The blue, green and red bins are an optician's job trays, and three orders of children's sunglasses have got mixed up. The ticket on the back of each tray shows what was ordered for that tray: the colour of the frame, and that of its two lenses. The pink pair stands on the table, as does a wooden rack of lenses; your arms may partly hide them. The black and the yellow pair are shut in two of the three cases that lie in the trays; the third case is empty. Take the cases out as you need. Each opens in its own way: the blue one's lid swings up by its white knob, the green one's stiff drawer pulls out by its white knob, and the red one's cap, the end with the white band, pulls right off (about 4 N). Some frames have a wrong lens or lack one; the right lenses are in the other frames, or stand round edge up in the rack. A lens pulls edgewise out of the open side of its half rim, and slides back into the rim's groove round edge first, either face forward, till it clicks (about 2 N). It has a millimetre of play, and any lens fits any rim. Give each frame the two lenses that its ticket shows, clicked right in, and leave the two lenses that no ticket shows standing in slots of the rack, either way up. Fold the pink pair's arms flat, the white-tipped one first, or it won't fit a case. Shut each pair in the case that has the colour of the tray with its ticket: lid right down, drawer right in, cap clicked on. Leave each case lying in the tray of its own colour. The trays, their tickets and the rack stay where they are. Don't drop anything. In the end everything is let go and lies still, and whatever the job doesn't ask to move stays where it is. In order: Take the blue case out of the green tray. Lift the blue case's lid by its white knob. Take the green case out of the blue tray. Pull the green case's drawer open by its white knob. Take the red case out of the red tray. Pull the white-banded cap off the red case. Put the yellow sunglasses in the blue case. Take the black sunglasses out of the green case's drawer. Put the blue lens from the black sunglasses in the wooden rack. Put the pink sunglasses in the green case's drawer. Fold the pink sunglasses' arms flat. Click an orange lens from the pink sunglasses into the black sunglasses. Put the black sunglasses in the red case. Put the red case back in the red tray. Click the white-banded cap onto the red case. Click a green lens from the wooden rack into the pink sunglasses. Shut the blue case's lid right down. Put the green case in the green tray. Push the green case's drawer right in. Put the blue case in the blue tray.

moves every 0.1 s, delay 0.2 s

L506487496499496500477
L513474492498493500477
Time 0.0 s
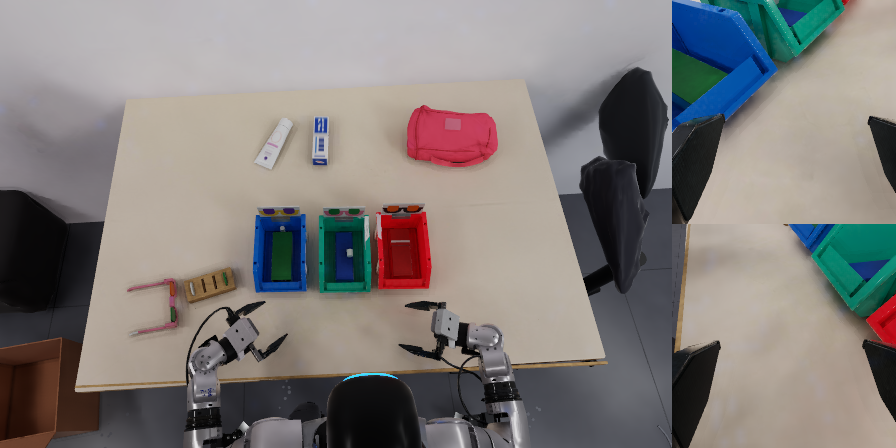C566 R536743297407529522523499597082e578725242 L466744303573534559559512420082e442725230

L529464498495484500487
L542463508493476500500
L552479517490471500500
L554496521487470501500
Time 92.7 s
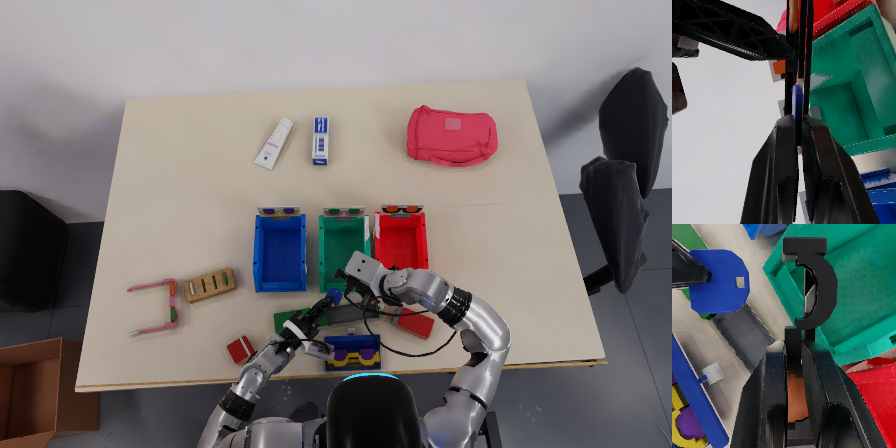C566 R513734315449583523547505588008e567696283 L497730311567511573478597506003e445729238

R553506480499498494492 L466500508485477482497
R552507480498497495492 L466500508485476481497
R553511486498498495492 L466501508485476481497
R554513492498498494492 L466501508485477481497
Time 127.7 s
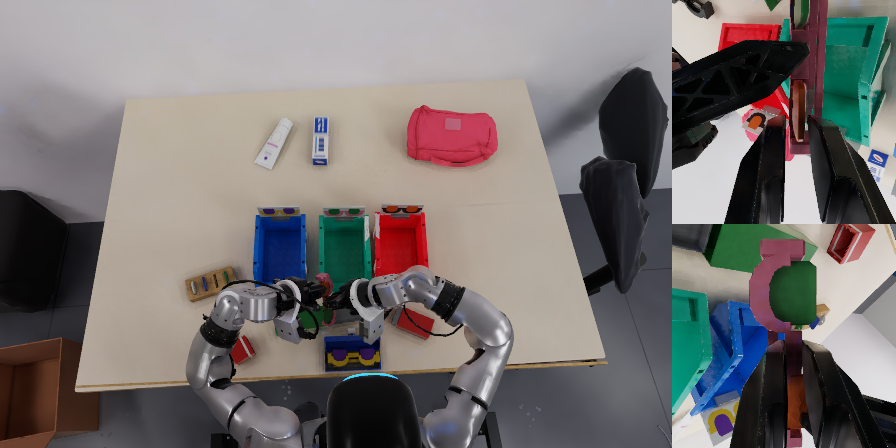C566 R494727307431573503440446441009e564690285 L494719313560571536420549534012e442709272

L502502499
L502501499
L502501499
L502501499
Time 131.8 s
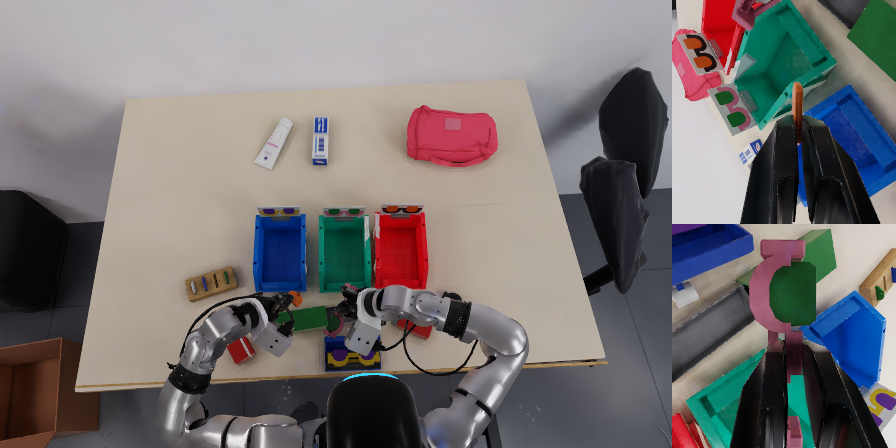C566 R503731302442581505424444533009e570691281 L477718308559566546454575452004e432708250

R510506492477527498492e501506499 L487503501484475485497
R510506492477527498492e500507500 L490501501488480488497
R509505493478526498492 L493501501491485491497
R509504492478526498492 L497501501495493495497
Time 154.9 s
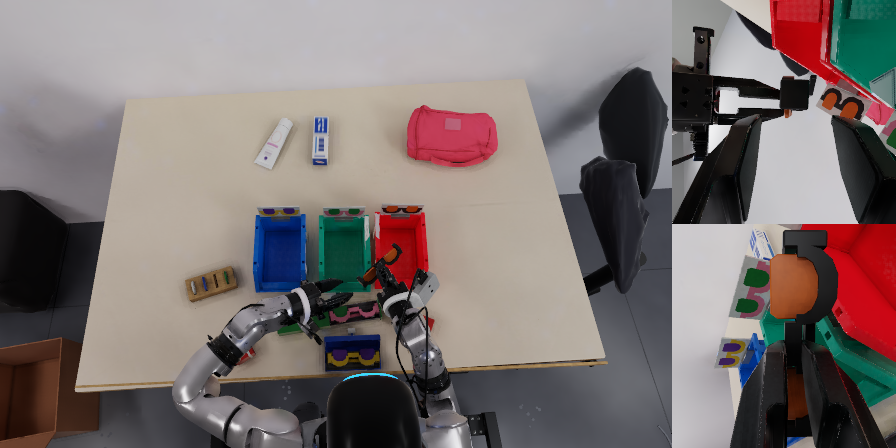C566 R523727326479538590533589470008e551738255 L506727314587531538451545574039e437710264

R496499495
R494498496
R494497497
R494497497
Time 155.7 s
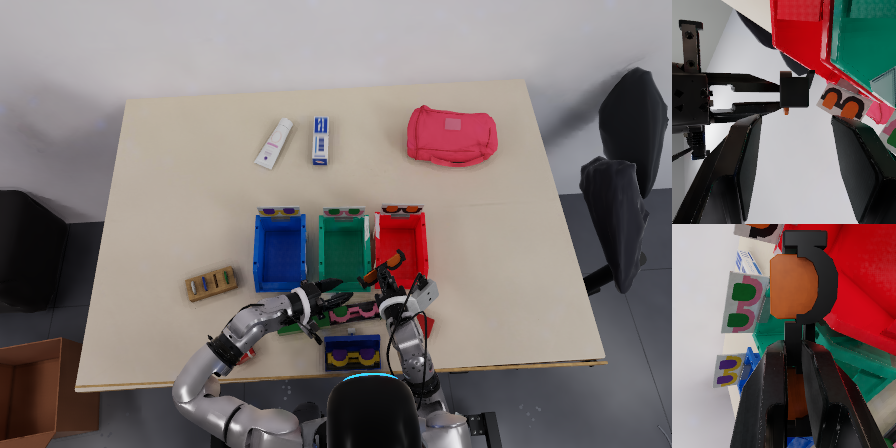C566 R523727325485541590530589465009e547739254 L506727314587531538451545574039e437710264

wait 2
L507502503500499500491
L512503505500497500491
L511503504499497500495
L509504503
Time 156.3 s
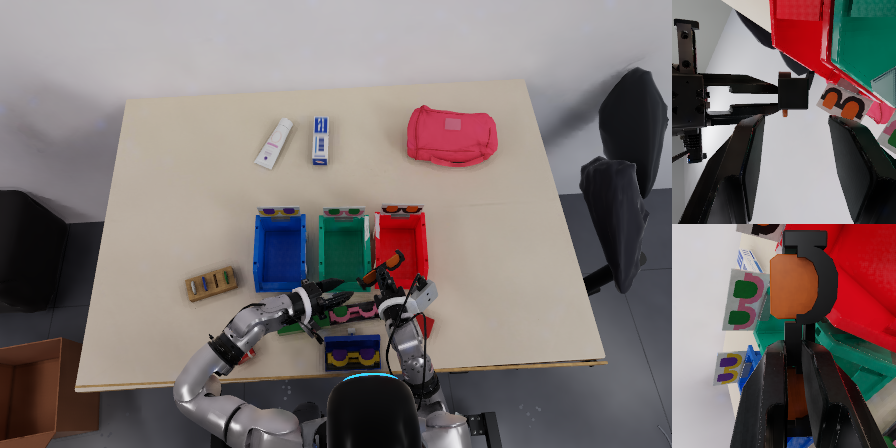C566 R523727325485541590531589465009e547739254 L507727315587531539450545574034e438711264

L509503503
L509504503
L505503502
L505503501
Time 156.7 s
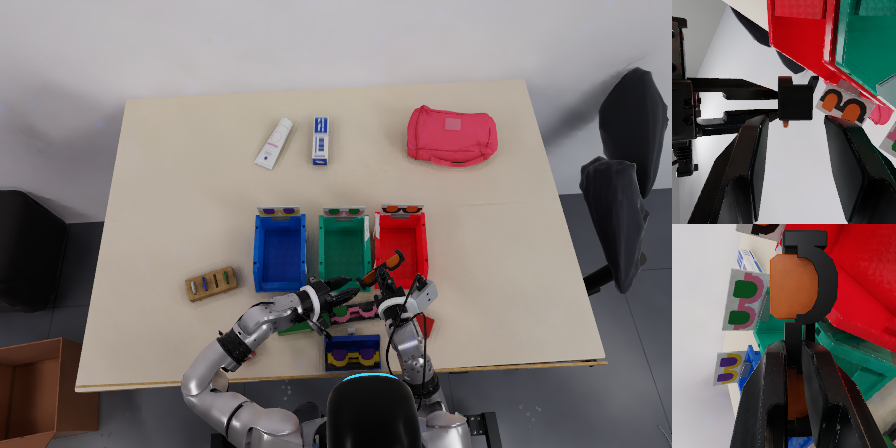C566 R523727325485541590531589465009e547739254 L511728317586531541449545573031e440713267

L507503502
L509503502
L507503502
L504502500500500500468
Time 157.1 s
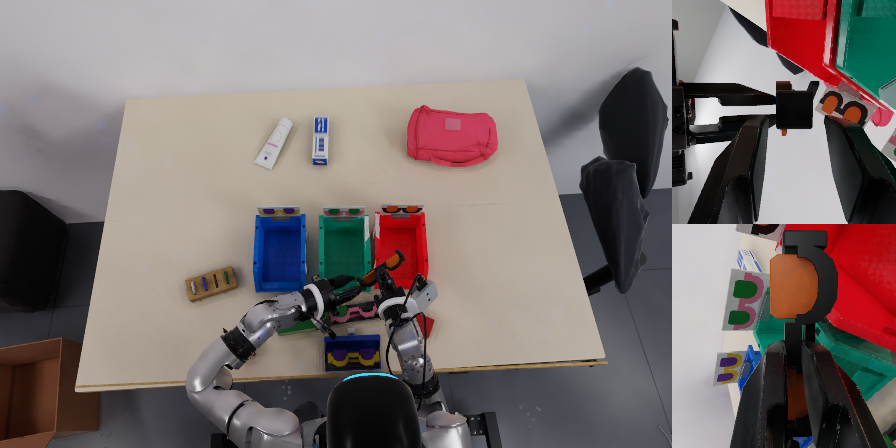C566 R523727325485541590531589465009e547739254 L513729318586531541449545573031e442714268

L502501499500500500468
L501501500500499500479
L501501500500499500479
L501501500500499500479
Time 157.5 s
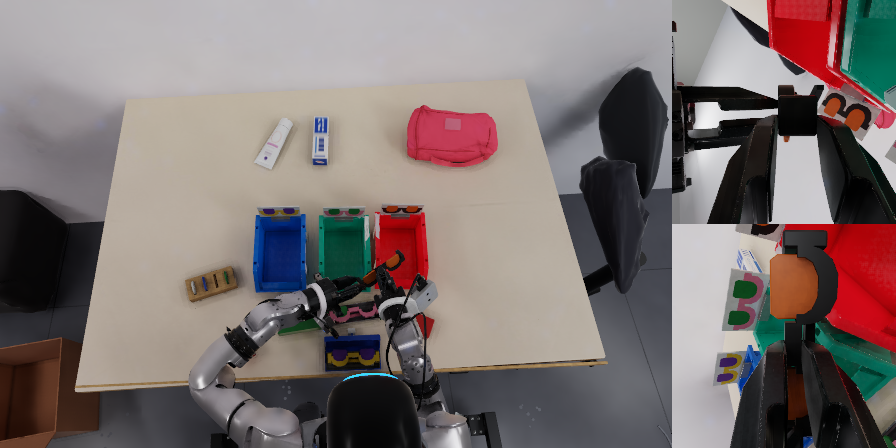C566 R523727325485541590531589465008e547739254 L514729318586531540449546573021e443714269

hold
hold
hold
hold
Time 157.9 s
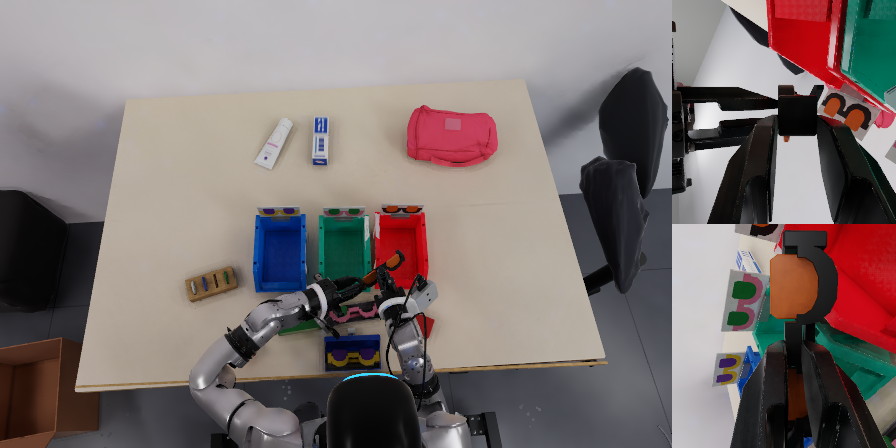C566 R523727325485541590531589465008e547739254 L514729318586531541449546573021e443715269

R499499500500500501514
R499499500500500501510
R499499500500500500506
L501498498
L501499499
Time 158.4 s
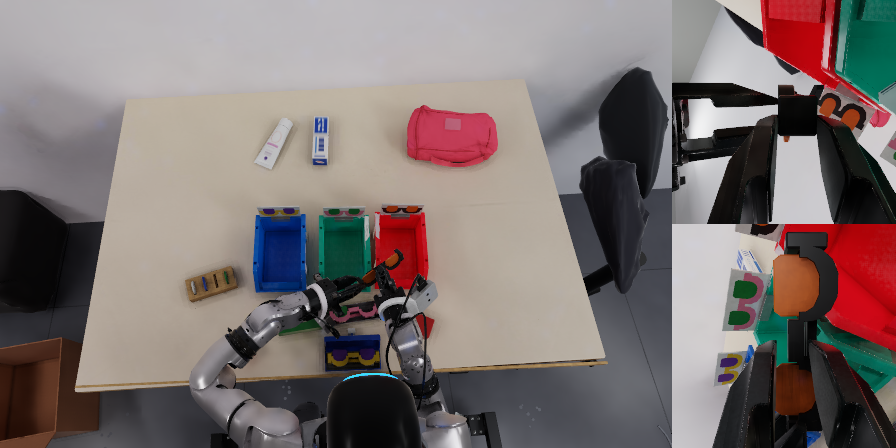C566 R523727325485541590530589465018e547739254 L514730318585531542447545572021e443715269

hold
hold
hold
hold
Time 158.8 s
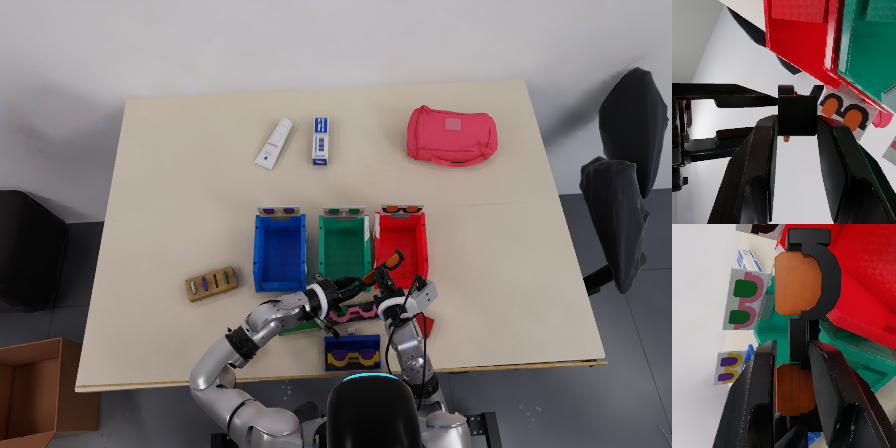C566 R523727325484541590530589465018e547739254 L514729318585531542448545573021e443715269

hold
R502497492
R504493483
R507494475505493496500
R510497472510487491500
R510502474514479488540
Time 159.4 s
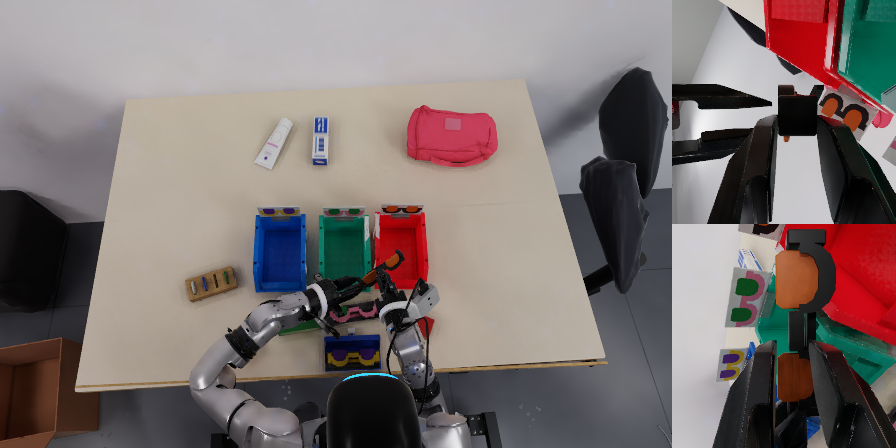C566 R524725321485540590531589466018e549739251 L514729318585531542448545573021e443715269

R509502478517476487540
R510503480518475486532
R510502480519475487514
R513504481518475486505
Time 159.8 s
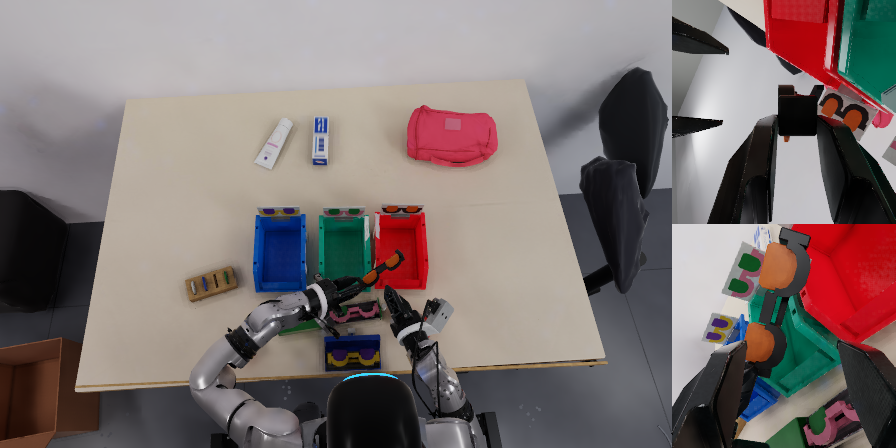C566 R529727311466527590554584495060e566734237 L514729318585531542448545573021e443715269

R515506482518476485500
R517508484517477483500
R519510484515478481500
R520513488511478478500
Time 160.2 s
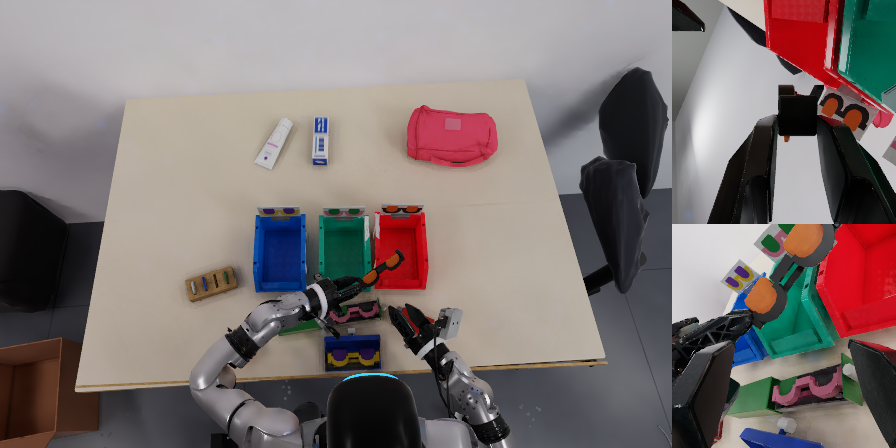C566 R532730304442515580563571532065e577724228 L514729318585531542448545573021e443715269

R520515492507479476500
R520517496504480474500
R519517498503481473500 Le498495501
R520517499502482472500 Le498495501
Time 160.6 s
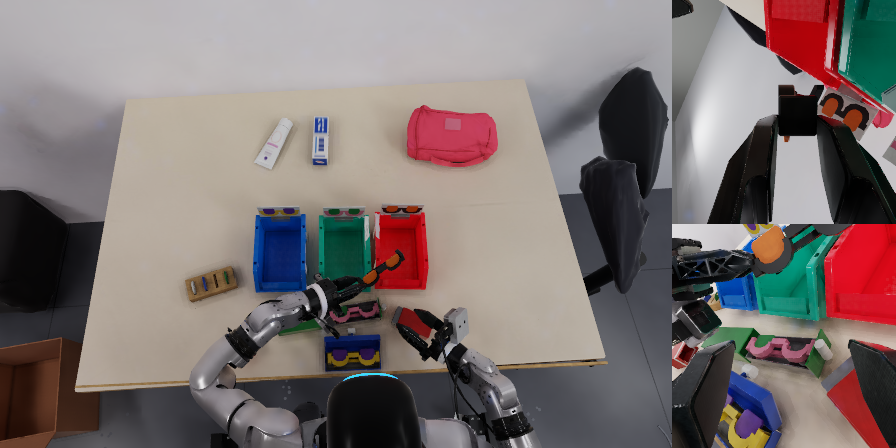C566 R537735299426525562565548559065e583716230 L514729318585531542448545573021e443715269

R520518499501482473500
R520518499501482473500
R520518499501482473500
R520518499502482473500
